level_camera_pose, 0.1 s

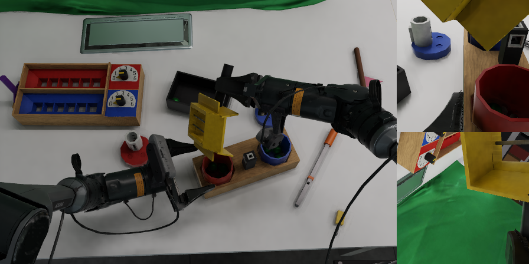R 25 606 348, -90 25 36, -39 -83 -40, 17. L -22 759 244, 89 33 31, 33 1 -94, 85. Camera 858, -3 92 39, 100 4 0
R506652337410525536461417460017 L495690311589533531533501406085

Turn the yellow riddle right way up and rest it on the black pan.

R508653341416523550468406491003 L495690311589533531533500406086
